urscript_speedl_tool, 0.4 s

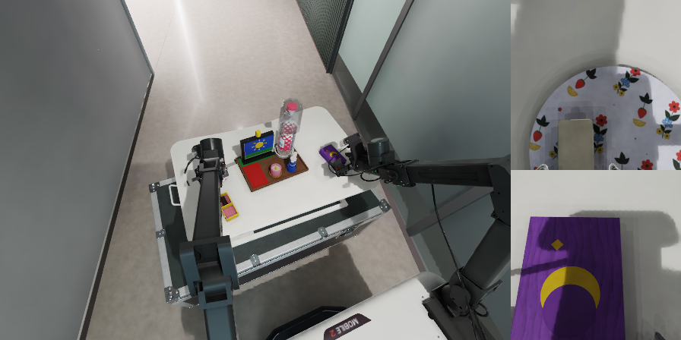R 317 676 508, -38 64 67, 87 1 49, 74. L -159 672 441, -26 83 50, 89 0 46, 29. Camera 709, 0 83 56, 100 0 0

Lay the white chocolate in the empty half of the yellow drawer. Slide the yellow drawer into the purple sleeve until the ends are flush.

speedl(in_tool([-0.001, 0.001, 0.029, 0.00, 0.00, 0.00]), a=5) # right
rq_move(40) # right
speedl(in_tool([-0.003, 0.006, 0.024, 0.00, 0.00, 0.00]), a=5) # left
rq_move(169) # left
